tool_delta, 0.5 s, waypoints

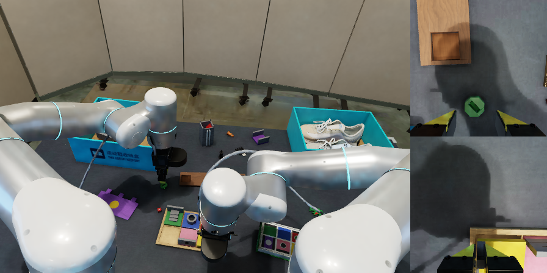R 59 858 456, 1 99 13, -99 0 13, 10. L -134 853 721, 1 100 -1, -7 -1 -100, 43. Camera 911, 2 66 75, 100 -4 0

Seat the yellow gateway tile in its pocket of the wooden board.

R501499510500500500490 L500500500500500500499
